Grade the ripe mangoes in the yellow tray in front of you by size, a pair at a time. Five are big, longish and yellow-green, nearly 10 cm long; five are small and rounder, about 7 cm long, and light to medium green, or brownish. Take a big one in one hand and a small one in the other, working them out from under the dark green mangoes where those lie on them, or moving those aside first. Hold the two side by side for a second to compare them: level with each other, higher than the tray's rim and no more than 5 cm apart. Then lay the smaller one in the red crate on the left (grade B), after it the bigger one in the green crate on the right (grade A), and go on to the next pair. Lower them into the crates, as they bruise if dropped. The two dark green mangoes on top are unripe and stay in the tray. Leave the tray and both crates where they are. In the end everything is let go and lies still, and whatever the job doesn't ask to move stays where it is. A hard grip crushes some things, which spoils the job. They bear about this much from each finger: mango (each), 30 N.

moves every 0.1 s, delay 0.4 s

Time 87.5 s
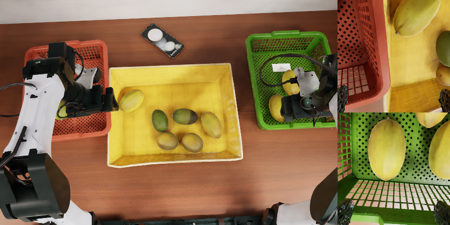C570 R587693323499599516599499513080 L447686321530595503595469505086

R469488503 L519496491497487503500
R468489503500499501500 L519496490497487503500
R464490502500498501500 L521497490498487503500
R456492502498496502500 L527498488497486504500
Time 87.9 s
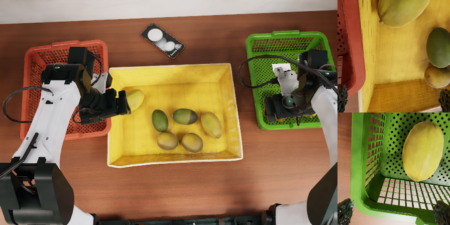C570 R574693322497599511598501519080 L456687318529596501595472516086

R467495502498498502500 L520496490498488503500
R467497502498498502496 L518497491498487503495
R462497500497498503500 L521497490498486503495
R455497500497496503500 L525497488497486503500
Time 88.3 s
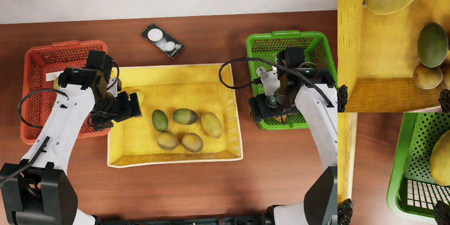C570 R562691321496600509597502524080 L464689315527596499593474526086

R464497501497498503500 L519496490498488503500
R468497501497499503500 L516496492498488503500
R471497501497499503500 L515497493499488503500
R475496501498499503500 L512497495499490503500
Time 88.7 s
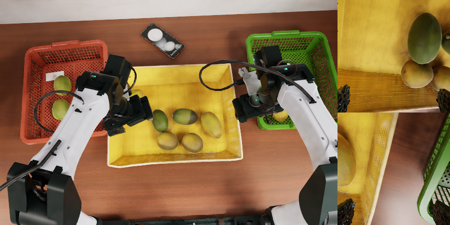C570 R552691321494600505595504530077 L472690312526597497591477535082

R480496500498498503500 L509498496499490503500
R483496500497497503500 L507498496498489503500
R482496501497496503500 L508498496498489503500
R481497501497495504500 L509499496497489503500
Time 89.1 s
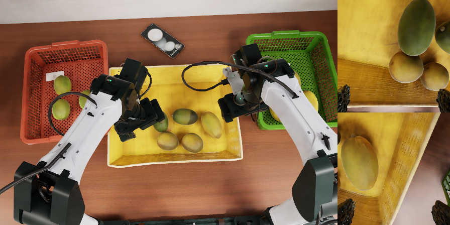C570 R543692321493600501594506533077 L479690309525597496587479544082

R485497500498496503500 L505499498498491503500
R486496500498496503500 L505499499498492503500
R485496500497495503500 L506499499498491503500
R486496501498495503500 L506499500498493503500
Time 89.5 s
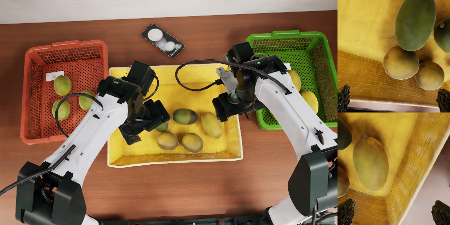C570 R539692321491600498593509535077 L482690308524597495584481552082

R485497500498495503500 L507499500498493503500
R485497499498495503500 L507499501499493503500
R485497500499495503500 L507497501500494503500
R488497500499496503500 L505496502500495503500
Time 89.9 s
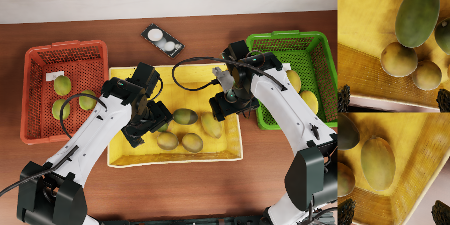C570 R537692320490599494592511537077 L484690306524597494580484558082

R491496500500497502500 L503496504501497503500
R492496500 L502496505502498502500
R492496500 L501496505502498502500
R492496500 L501496504501499502500
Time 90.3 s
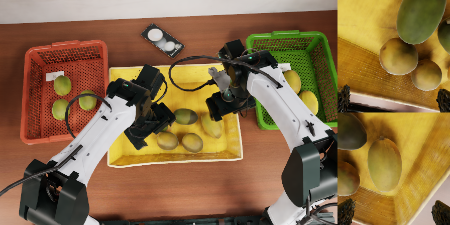C570 R534692320489599492591513539077 L486691305524597492577486562082

R494497500 L501496504501499502500
R497498500 L501497503
hold
hold
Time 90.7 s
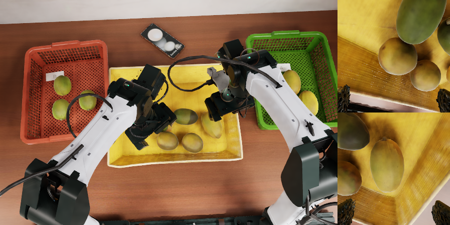C570 R533692320488599492590514540077 L486691306523597493576486563082

hold
hold
hold
hold
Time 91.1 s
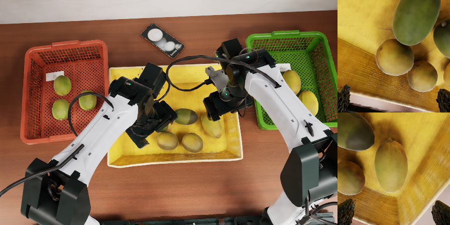C570 R532691320488599492590515541077 L487690306522597494576487563082

R499510498500497500500 L502508498502502497500
R498519496500493500500 L504517496504505494500
R498530491499489500500 L505528490505508492500
R499540485497486499500 L504531484505510491500
R500542484496489499500 L506528484504509492500
R500541484496493499500 L507525485502507494500
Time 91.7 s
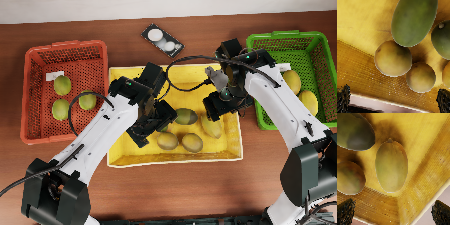C570 R532691321487599493589515543077 L487691308523597496576485563082

R501536486497496499500 L507521487500505496500
R501531487497498499500 L507520488499504497500
R501525488497499499500 L505519490499503498500
R501521489497500499500 L503520489497503499500
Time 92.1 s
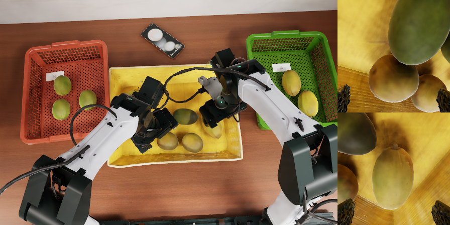C570 R530702319488599492584515553077 L489703306528596500578477558082

R501518491497500499500 L502517490497502499500
R502516492497501499500 L502514492497501499500
R501514494 L503512493497501499500
R501513495 L503511494497501499500
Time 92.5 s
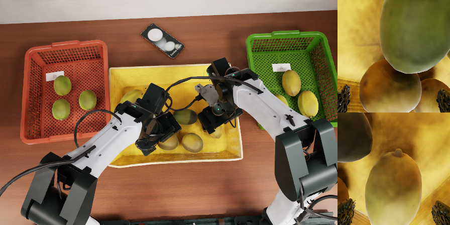C570 R529710318488599491582515555077 L491708306531595502579473555082

R501510494498501499495 L502509494498501499495
R501507495498501499495 L502506495498501498495
R502506495499501499492 L501504495498500498492
R502506495499501499492 L501504495498500498492
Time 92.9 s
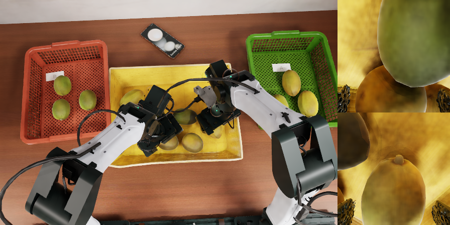C570 R529712318488599490582515555077 L492711306530595501580474555082

R503505495499501499492 L501503495499500498492
R503505495499501499492 L501503495499501498492
R503505494498501499492 L499504493498501499492
R502504496499501499492 L500503495498501499492
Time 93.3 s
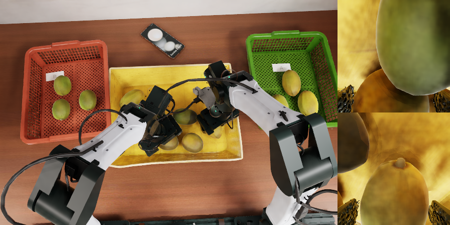C570 R529713318488599490582515556068 L492712306530595501580475555073

R502502498499501500492 L500502496499500499492
R501501498500501500492 L500502496499500499495
R501501498500501500495 L499502496499500500495
R501501498500501500495 L499502496498500500506
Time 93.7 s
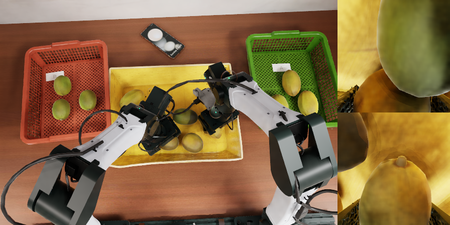C570 R529714317489599489582516555056 L493712305531595500580474555063

R498493503499500500506 L502493501
R495483508 L505485506
R491473513501501500500 L505474513500501499500
R485463519504501502500 L507463524504501498500
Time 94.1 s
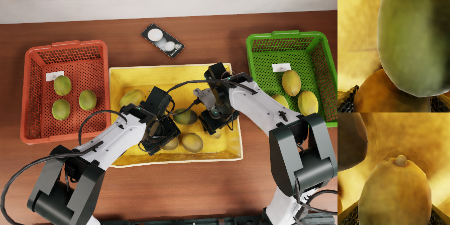C570 R529714317489599489582516555055 L493712305531595501580474554063

R481460521506507507500 L506459531511506496500
R481462519506512512500 L504461532516512494500
R480462515506517516500 L498463530518517494500
R479457514507520519500 L495460530521519493500
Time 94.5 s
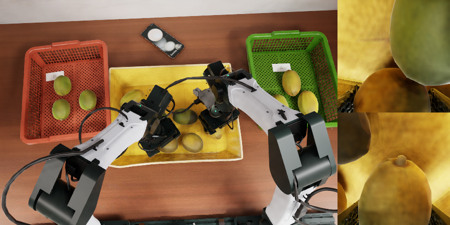C570 R529712316490598485583516554055 L493710304530595495580478556063

R479453515508522521500 L496455533524521492500
R481455511506522521500 L496453534526521492500
R482460508503522520500 L498452536526522492500
R481463507502522520500 L498453535526522492500
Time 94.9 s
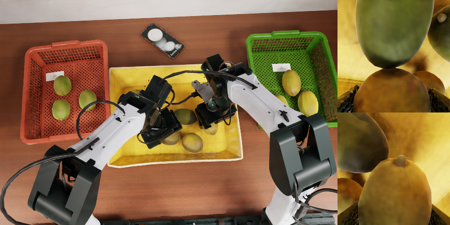C570 R524706319482598487587522545055 L493704308533594497584472546063

R481463509502521519500 L499454534525521492500
R482463509502519518500 L499455533523519492500
R488469506501513513500 L501460527519514494500
R493475503501508509500 L502467520515509496500
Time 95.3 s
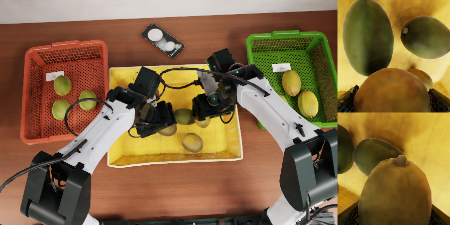C570 R517698322464593499589535528055 L492697315540592505589460524063

R496479502502503506500 L501474514511506497500
R497480502503501505500 L501476513509503498500
R497480503504500505500 L500476513509502498500
R497480503505500504500 L500476513509501498500
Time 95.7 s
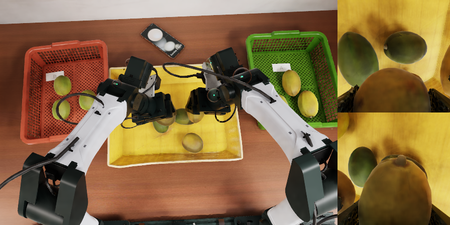C570 R513693324453588507588546512055 L491692321546588510588453505063

R498482504505500504500 L499480511507501498500
R499487504503500503500 L499485507505500499500
R499493504 L499490504503500499500
R500497504 L499496500
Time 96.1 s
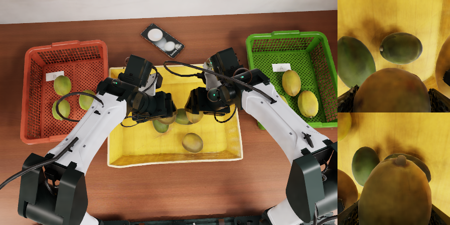C570 R512692324452587507587548510055 L492690322547587512588452500063

R500497504
R500497504
R500497503
R499498502
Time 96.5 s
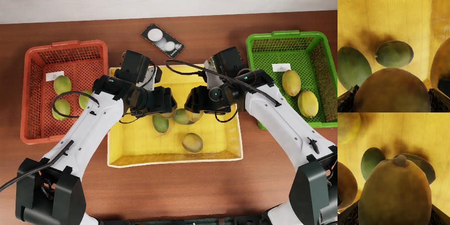C570 R512688324449586508586550511055 L492686324549586516587451497063

R500500501
hold
hold
hold
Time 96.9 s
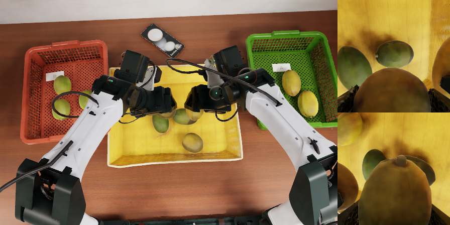C570 R512688324449585509586550511055 L491686324549586516587451497063

R507501505501500498500 L491499500499500501500
R513502509501501497500 L482499500498500503500
R520503513501501495500 L473497502499501504500
R524505515501501493500 L470495504500503505500
R527508518501501492500 L465494504499504506500
R530510520501501491500 L462494504499504506500
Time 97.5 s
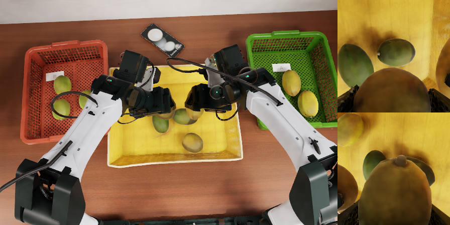C570 R513687325449585510586550511055 L490686323548587514588452499063

R532511520501501490500 L459497505499505507500
R524510515500500492500 L469503504499505506500
R522510513500500492500 L472506505499505507500
R521510513500500492500 L471509503497505507500
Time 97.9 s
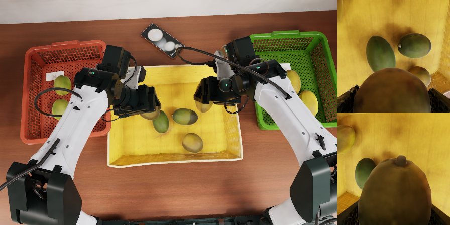C570 R520685331452587513588547510055 L478683323544589510590456501063

R525510515500500492500 L465510504496504508500
R527510516500501491500 L462511504495504509500
R527511516500501491500 L462511504495504509500
R527511515500501491500 L462511504495504509500
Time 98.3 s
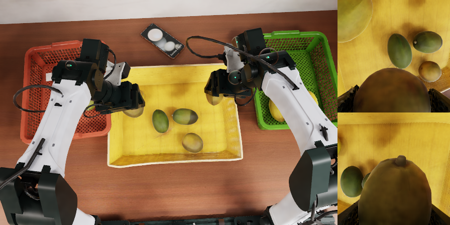C570 R528685336458589515591541509055 L468679323541591509591459499063

R527511515500501491500 L462513504495504509500
R528511515499501491500 L461515503494505509500
R528510515499500491500 L462519502494505509500
R528511515499500491500 L462522502493505508500
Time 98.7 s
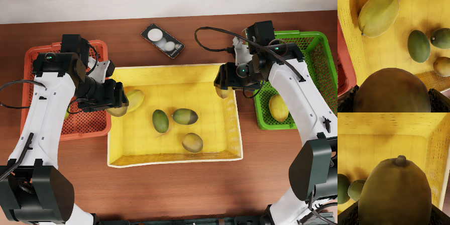C570 R535685342463591518593536508055 L456678323535593506593465500063

R527511515500501491500 L463527500493505508500
R527511515499501491500 L463530500493504508500
R527511514499501491500 L466536498492504509500
R528511515499501491500 L469542495491504509500
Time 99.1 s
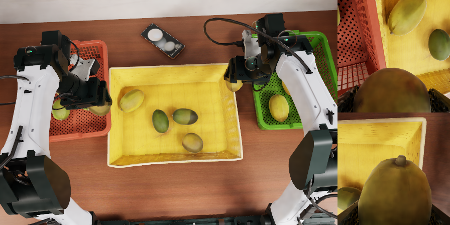C570 R543685347469593520595530508055 L444678324530595503596470499063

R529512514499501491500 L474548494491504508500
R529512514499501491500 L478554489489504508500
R528512514498501491500 L483558486488504507500
R528511514498501491500 L486558486488503507500
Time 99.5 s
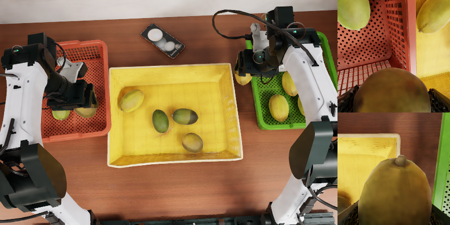C570 R551685353475594522597524507055 L434683324524597500597476498063

R528512515498501491500 L490556486490502505500
R529513514498502491500 L493553487491502504500
R529515514498502491500 L495547486491501502500
R528516513498502491500 L497543486491501502500
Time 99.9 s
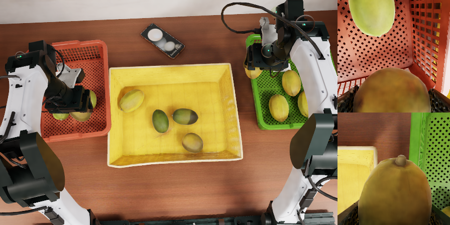C570 R559686358481595524598518506055 L428694324517598497598483496063

R528518512498502491500 L498538486491501501500
R528520512498502491500 L498534486491501501500
R529523511498502491500 L498531487492501501500
R529525512498502491500 L498529487492501502500
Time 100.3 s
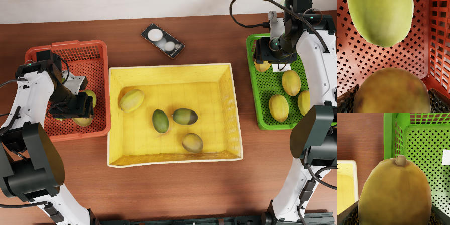C570 R567686364487596526599512504055 L426704324515599496599485495063

R528528511498502491500 L499527486492501502500
R526530511499502491500 L499527486492500501500
R523533508499502491500 L499525486492500501522
R522536505498502491500 L499524486492500501522
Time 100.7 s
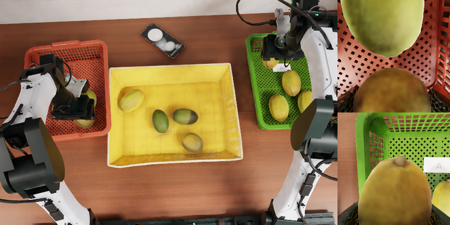C570 R575689368493596527600506502055 L426709324515599495599485495063

R519544498495502492500 L499523486492500501512
R517552494493502492500 L499523486492500501500
R514556492492502494500 L497514491492500501500
R511555491492502495500 L495505497492500501500
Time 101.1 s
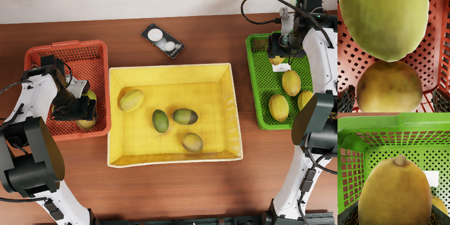C570 R581693374500594533600500501055 L426710324514599496599485495078

R509550490492501496500 L495489501494500501500
R508546489492501497500 L494474507498500502500
R506541488493501497500 L498471504499500503500
R505537488493502498500 L501471502500499503500
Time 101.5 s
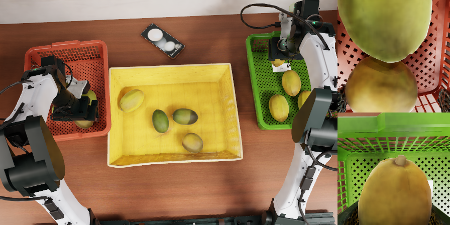C570 R585702376504594534600495500055 L426711323515599493599485496084

R504534487493502498500 L507470499501498504500
R504532488494502498500 L511466499502496505500
R504530487493502498500 L519466498503496505500
R504529487493502498500 L525470498503496505500
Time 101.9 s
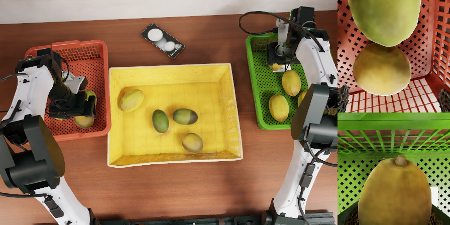C570 R586709377505594533600494501055 L425704323516598488599484496084

R504527487493502498522 L529476495502496504500
R504526487494502498522 L531481493501495504500
R504526487493502498512 L532487492501494504500
R504526485493502498500 L534492489500494504500
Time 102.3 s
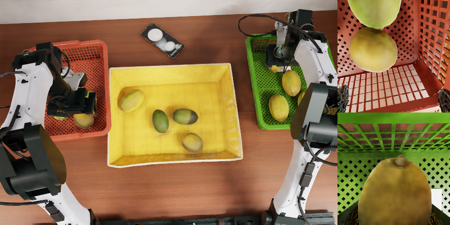C570 R586712377505594533600494501055 L429695322514598489599486498084

R504517487493501498500 L534498487499493504500
R504508489492501498500 L534501486498493504500
R501492487494502499500 L530503488499493504500
R500475490497502499500 L528503489499493504500
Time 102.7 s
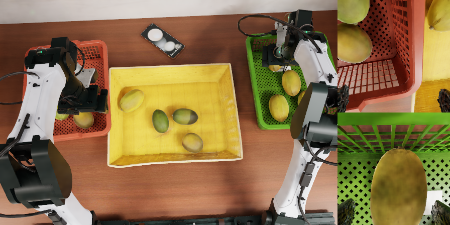C570 R586712377505594534600494500076 L439688321512599493599488500084

R499470490 L522503491499494504500
R495458491502504500500 L520503492499494504500
R491448489505507501500 L519503492500495504500
R486444487505508502500 L521503491500495504500
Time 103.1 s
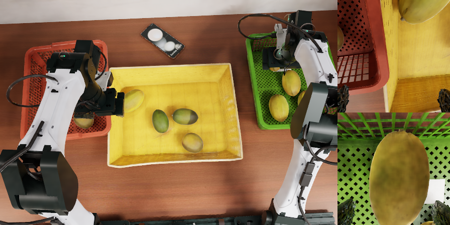C570 R586713373505596527600495501076 L451687318511599493599489503084

R489459490504507501500 L514503492500496504500
R482470487502507503500 L516503492500496504500
R473476482499508505500 L520504491500495504500
R473479482499507505500 L519503491500496504500
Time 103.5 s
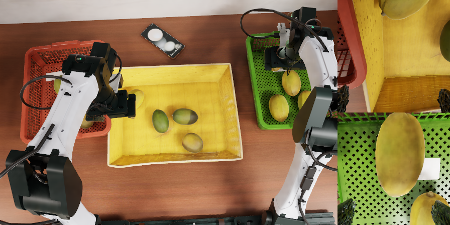C570 R585704368504597524600496497076 L458688317510599493599490506084

R470479483500508506500 L522503490500495504500
R468483482499510507500 L525503490500495504500
R463488480497511508500 L530504489501495504500
R460490481497512509500 L531504489501494504500
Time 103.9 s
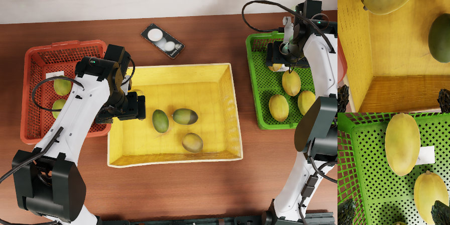C570 R582694365504597525600499491076 L465688315510599493599491508084

R459493481497512509500 L530504490500493505500
R459496481498513509500 L530505490500493505500
R459499481497513509500 L532505493501493505500
R459500482497514509500 L533505495501493505500
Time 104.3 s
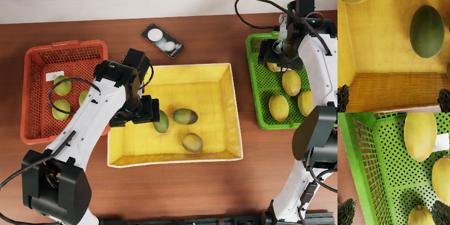C570 R573688361500597525598505483076 L474688313509599494599492509084

R457501483498515510500 L536507496501492505500
R455501483498515510500 L538508495501492506500
R454500482498515511500 L538509495501492506500
R463500484498513509500 L530508496501493505500
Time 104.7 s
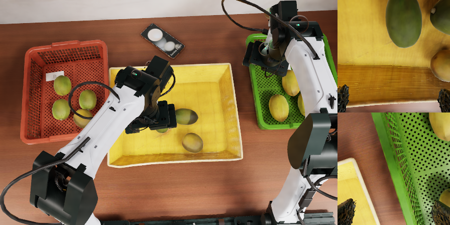C570 R560687356494597523595512472076 L485688309507600495599493512084

R468500485498513508500 L524508496501493505500
R472501486498512507500 L521507497501493506500
R476501487498510506500 L518507498501494506500
R481500488497510506500 L514509498501494506500
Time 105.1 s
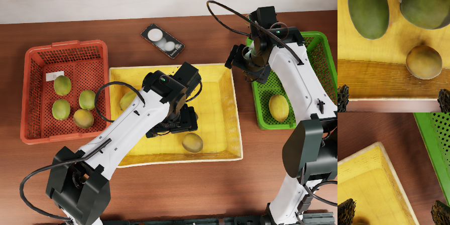C570 R547688353488597523590521461076 L497688307506600496599495515084

R484499490498511507500 L510509499501494506500
R485499490498512508500 L510508499501495506500
R485500489497512508500 L510508498501495506500
R485500489497511508505 L510508498501496506500
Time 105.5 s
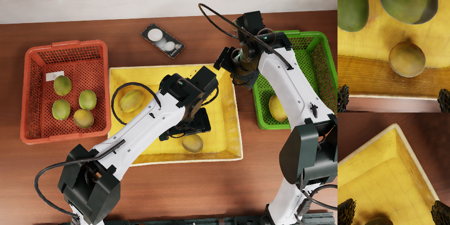C570 R539688350483596523584526452076 L505688306505600497598495520084

R485500490498510508505 L509508498501496506500
R487500490498508507500 L507508499501496506500
R488499489498507506500 L507508499501496505500
R488499489498507505500 L507509499501497505500
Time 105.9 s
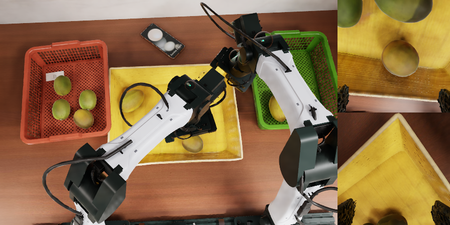C570 R535689350479595524576531443077 L508688305504600498597497523084

R488500490498506504500 L506509498501497505500
R491500491498504502500 L504509498500498505500
R494500492 L502508499500498505500
R496500492 L502508500500499505500
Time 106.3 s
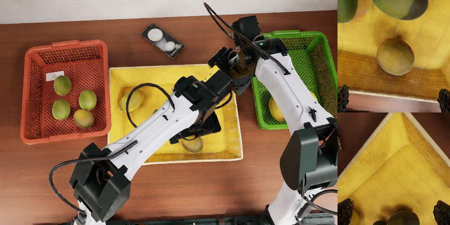C570 R533689349474593525568536436080 L510688305503600498597498526084

R496500492 L502508500501499505500
R496500492 L501509500501499505500
R497500494 L500507499500499504500
R499500496 L499504500
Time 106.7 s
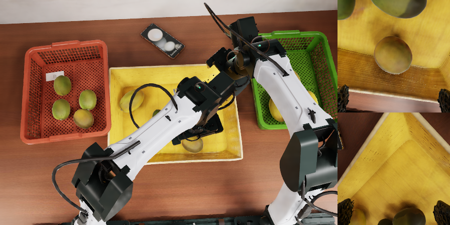C570 R531689348473593525565537433080 L511688305502600498596498527084

hold
hold
hold
hold
